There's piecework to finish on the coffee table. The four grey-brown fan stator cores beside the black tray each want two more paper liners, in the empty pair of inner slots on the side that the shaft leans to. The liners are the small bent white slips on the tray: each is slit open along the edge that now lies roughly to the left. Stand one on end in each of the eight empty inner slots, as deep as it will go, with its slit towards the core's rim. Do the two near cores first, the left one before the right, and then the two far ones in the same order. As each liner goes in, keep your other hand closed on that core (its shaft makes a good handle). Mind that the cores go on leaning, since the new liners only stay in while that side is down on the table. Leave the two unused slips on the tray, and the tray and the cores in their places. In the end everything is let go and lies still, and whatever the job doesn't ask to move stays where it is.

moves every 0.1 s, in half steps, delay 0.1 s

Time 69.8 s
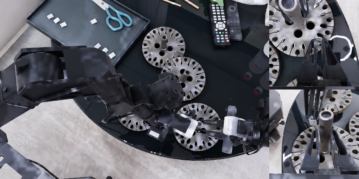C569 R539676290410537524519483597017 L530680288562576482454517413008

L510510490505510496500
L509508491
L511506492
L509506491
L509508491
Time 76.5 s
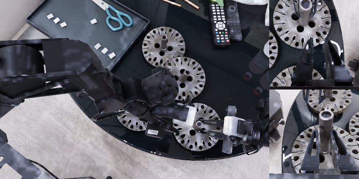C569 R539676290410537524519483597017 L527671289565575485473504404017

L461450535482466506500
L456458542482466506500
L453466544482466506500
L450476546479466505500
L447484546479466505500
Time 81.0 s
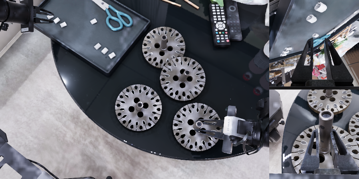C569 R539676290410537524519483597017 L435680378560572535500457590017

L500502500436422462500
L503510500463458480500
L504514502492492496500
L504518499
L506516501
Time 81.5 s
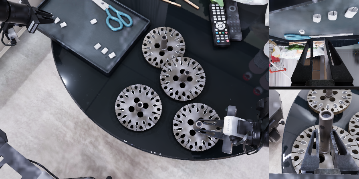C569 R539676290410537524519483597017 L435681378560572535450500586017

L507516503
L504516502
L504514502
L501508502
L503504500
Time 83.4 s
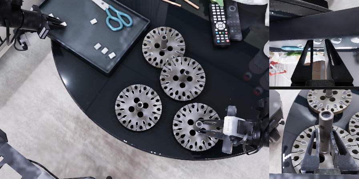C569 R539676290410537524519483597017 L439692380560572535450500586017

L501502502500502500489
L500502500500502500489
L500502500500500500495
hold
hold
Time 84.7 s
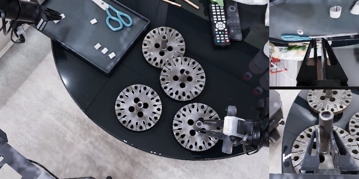C569 R539676290410537524519483597017 L440683382560571535450499587008

hold
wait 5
L500500500529534516500
L500500500556568533500
L500500503564578538500
L500498503564578538500
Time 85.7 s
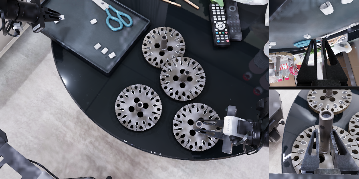C569 R539676290410537524519483597017 L440683381560572535476475594008

L500498503566576536500
L501498504566576536500
L500498503566578536500
L501498502566578536500
L522492482543556526500
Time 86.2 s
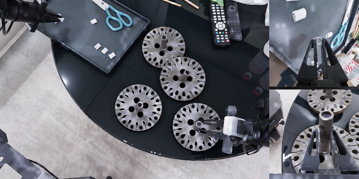C569 R539676290410537524519483597017 L440684380560572534559431542008

L540486464521536515500
L555480450515534514500
L557480449515534514500
L554482449514532512500
L553482447514532512500
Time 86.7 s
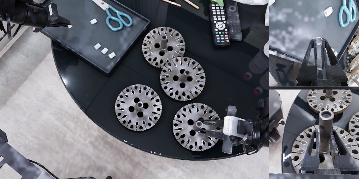C569 R539676290410537524519483597017 L449681371560575528577436504008

L553482447515534511500
L556482447514534509500
L554482449514534509500
L554482449514534509500
L553482447514534509500
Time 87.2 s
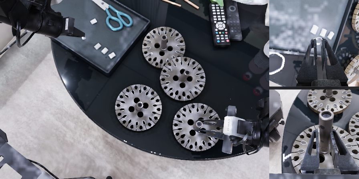C569 R539676290410537524519483597017 L462677359560577520579446472008

L553482447513536508500
L553482447513536508500
L553482450515534507500
L554480449515536507500
L553480447514536505500
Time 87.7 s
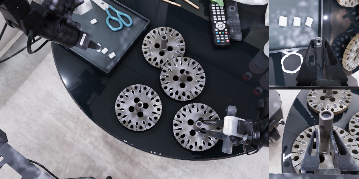C569 R539676290410537524519483597017 L473673348559579512571455446008

L554480449515536504500
L554480451515536504500
L555480450514536502500
L556478452516536501500
L557480449516536501500
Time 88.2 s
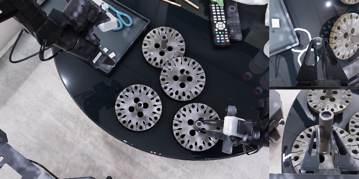C569 R539676290410537524519483597017 L485670333557582502549467420008

L557478449513536501500
L558478451514536499500
L558478453514536499500
L557478449513538498500
L556478452513536498500
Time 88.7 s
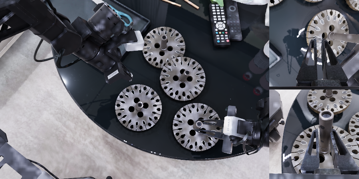C569 R539676290410537524519483597017 L498666320555583493521478405008

L556480452515536497500
L557482449514536495500
L557490446512536496500
L556498447512536496500
L554506451512536496500
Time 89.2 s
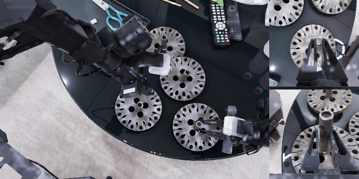C569 R539676290410537524519483597017 L509662309554583486492488401008

L552512453512536496500
L547520456511536495500
L544526458511536495500
L537530466511534495500
L534532468510534493500
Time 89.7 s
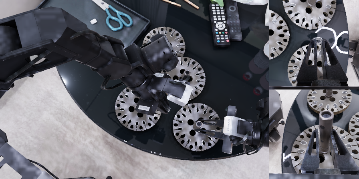C569 R539676290410537524519483597017 L521667297551583477458501409008

L531532471509534491500
L527532473509534491500
L524532475510534490500
L524530478510534490500
L520528480510534490500
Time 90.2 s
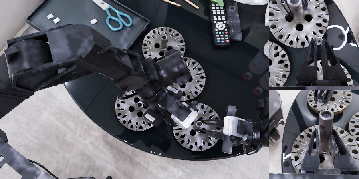C569 R539676290410537524519483597017 L527675291548582469432512427008

L520526483509534491500
L512516489504520495500
L511514495504514495500
L508516494504518492500
L509510496503514493500
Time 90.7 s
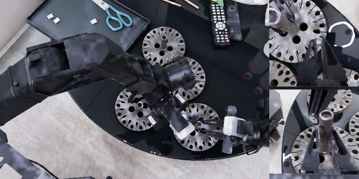C569 R539676290410537524519483597017 L529680288545581463419521446008

L505514496
L506512498
L506512498
L506512498
L508510497
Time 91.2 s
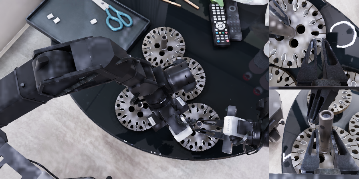C569 R539676290410537524519483597017 L530684288544581461417521449008

L509508496
L508506494
L506502495
L505500496
L506498498
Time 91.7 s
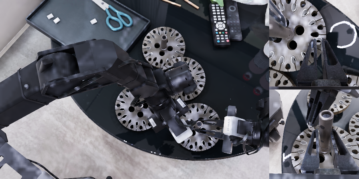C569 R539676290410537524519483597017 L530685287544581461417521449008

L505498496
L503498498
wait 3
L503502498
L504506495
L506510495
L506514495
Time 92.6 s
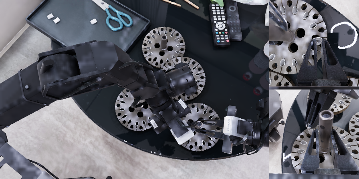C569 R539676290410536524519483597017 L531685286545580461417522449008

L505512496
L502506499
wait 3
L501502502
L503504500
L503504500
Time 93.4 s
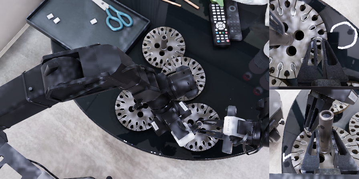C569 R539676290410536524519483597017 L532687286545580461417522449008

L502506499
L502506499
L502506499
L499506498
L499508498
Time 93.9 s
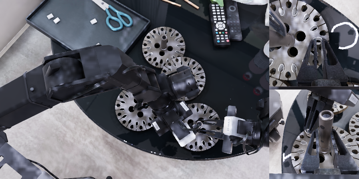C569 R539676290410536524519483597017 L533688286545580461417523449008

L500508497
L499510496
L498510497
L498510497
L498506501
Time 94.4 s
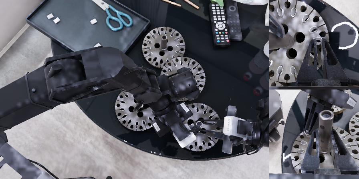C569 R539676290410537524519483597017 L533689285545580461417522449008

L498504504
L498504504
hold
hold
hold
L500502500500500500510
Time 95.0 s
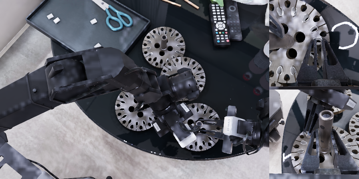C569 R539676290410536524519483597017 L533689285545580462417522449008

L500502500500500500510
L500500500500500500507
hold
hold
hold
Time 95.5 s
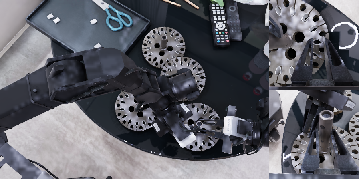C569 R539676290410536524519483597017 L533690285545581461417522449017

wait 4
R498500501500500500520 L497478502
R500500500500500500520 L494456505
R500502500502500499514 L487434512500492503500
R500504500 L479428522499482506500
L475440523499480508500
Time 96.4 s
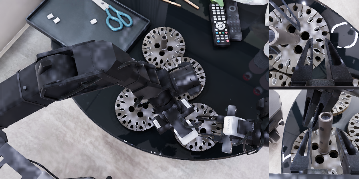C569 R539676290410536524519483597036 L532681287546581463418522447017

R512494496 L472446525497480510500
R525488494 L467444529498478511500
R533486494 L462444533498476511500
R540480501499506498500 L461444535499476508500
R540480504497508500500 L456450539497474510500
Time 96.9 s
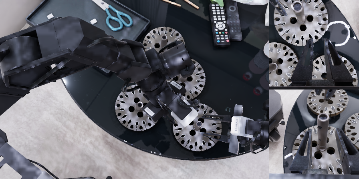C569 R543672289410536524519482597036 L525667293546584470428514432017

R537476507500508497500 L454456538497474510500
R528474519500510497500 L450466544497476510500
R521472529498512497500 L445474547499474508500
R516468535502510496500 L443482551499474508500
R509466540504510495524 L442494549496474508500
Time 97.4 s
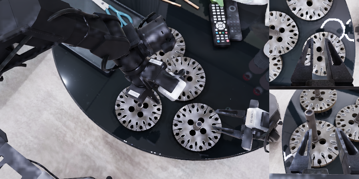C569 R549668292412537529526486596036 L515658303545586477443508419017

R503470542502510496524 L440504551496474508500
R498472541502510496513 L439510549496474508500
R494478544502510496500 L441512548497474507500
R489480543502510496500 L442512549499474506500
R486482542502510496500 L442514549497474507500
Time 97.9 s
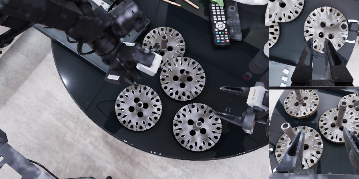C569 R550660304417540539536486592059 L500659316544588485463503407017

R480486541502510496500 L442516549496472505500
R479490542503510498500 L443514551496472505500
R476492539502510499500 L444514548496474505500
R474496536500510497500 L444514548498472504500
R474498536500510497500 L441514548498472504500
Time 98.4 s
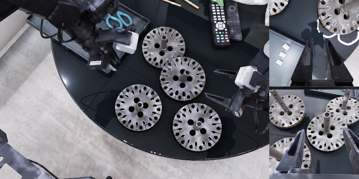C569 R546658314422542547545486588059 L487662328543590493484500401017

R473498534502510499500 L441514548498474504500
R473500532502510499500 L442514549498472504500
R474502529500510497500 L442516549497472502500
R474500529500510497500 L442516547497474502500
R474500529502510499500 L441518548497472502500
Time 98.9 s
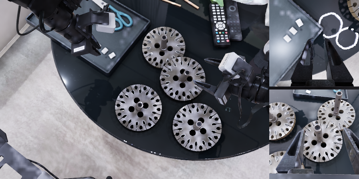C569 R540658322428544554554485583059 L474665341542591502507499400017

R475502528502510499500 L442518547497472502500
R479504525499510498500 L442516547497472502500
R478504524499510498500 L442516547497472500500
R479502525502510499500 L442516549499472498500
R478504524500510500500 L442518547497474500500
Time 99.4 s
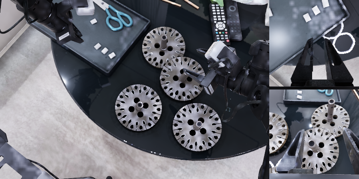C569 R536657329434545560561485578059 L462668352540591509528497404017

R479508522500510500500 L444518545497474500500
R481508521500512500500 L444518548497472500500
R482506520500510500500 L448514547499474498500
R481506518500510500500 L448514547498472497500
R481508521500514500500 L446514549499468496500
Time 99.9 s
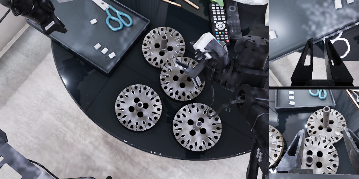C569 R531657334440545566568484572059 L448672363538591516549495413017

R485506516502510499500 L458512540500476497500
R482506513500510500500 L456512539499474496500
R485508516499516498500 L451514545498466494500
R483508517499516498500 L450520546500462493500
R481508514500514500500 L455520540501464494500
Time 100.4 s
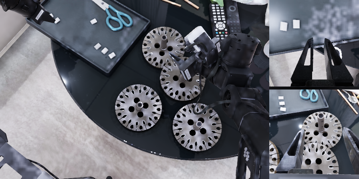C569 R528657340451545574577483561059 L435675374536590526571491431017

R489508508500510500500 L472516523500478497500
R494508505500510500500 L485522513499486498500
R496506508501514502500 L491528509498486497500
R494504505501512502500 L492526506499490498500
R491504504502516499500 L494514502484452485500
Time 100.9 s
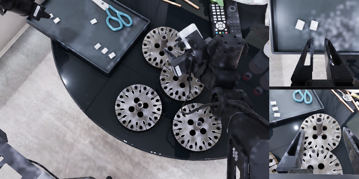C569 R526658342459545580584483552059 L431680380534588532582489444017

R494504505500522500500 L496504501468414469500
R491502501501512502500 L497502500463404465500
R493496500 L499502498463404465500
L499502498464404464500
R504500499 L499502498464404464500
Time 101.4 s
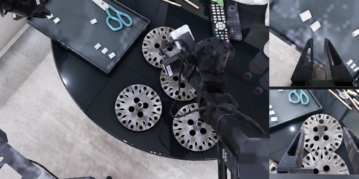C569 R524659343467544583588483544059 L430681381534588533587458524017

R504500499 L499500498464404464500
L498502497463404465500
R504498502 L498502497463406465500
R503498500 L499502498463406465500
L499502498463404465500
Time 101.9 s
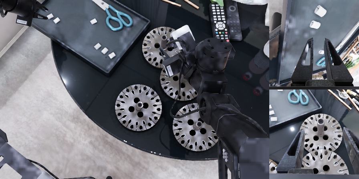C569 R524659343467544583588483544059 L430681381534588533515460590017

L499502498463404465500
L499502498464404464500
L499502498464404464500
L500508500479446481500
L502512503495488496500
